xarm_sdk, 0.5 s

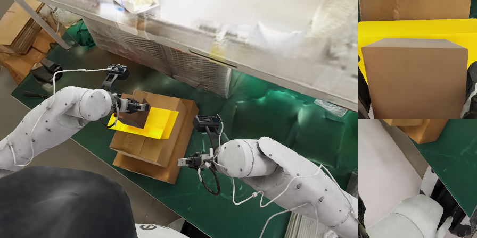R 320 -50 320, 13 63 -77, 25 -77 -59, 120. L 502 192 345, 45 -9 -89, -18 -98 1, 105. Camera 157 -185 1008, 39 27 -88, 12 -96 -24
right.set_servo_cartesian([319.6, -50.1, 320.4, -142.6, -15.1, 6.7])
right.set_gripper_position(850)
left.set_servo_cartesian([502.0, 191.8, 345.3, 179.6, -27.2, -10.3])
left.set_gripper_position(745)

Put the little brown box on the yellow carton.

right.set_servo_cartesian([319.7, -50.3, 320.5, -142.6, -15.2, 6.7])
left.set_servo_cartesian([502.5, 192.0, 330.1, 180.0, -27.2, -10.5])
left.set_gripper_position(493)
